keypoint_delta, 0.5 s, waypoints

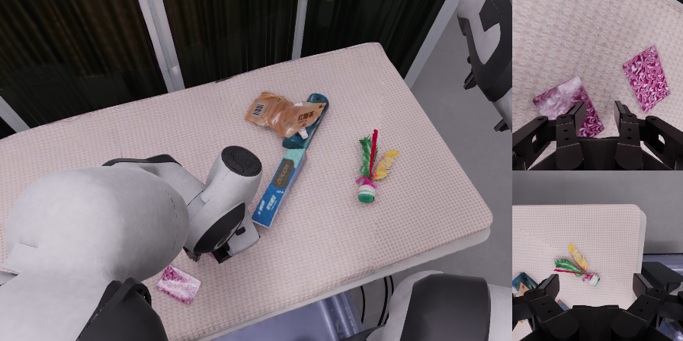R 393 563 398, 0 100 0, 34 0 -94, 85. L -114 867 225, -28 94 -20, -77 -34 -54, 36. Camera 893, 0 90 44, 100 0 0

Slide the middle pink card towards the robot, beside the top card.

R500500500498500504501500496 L548500440504502501497499497
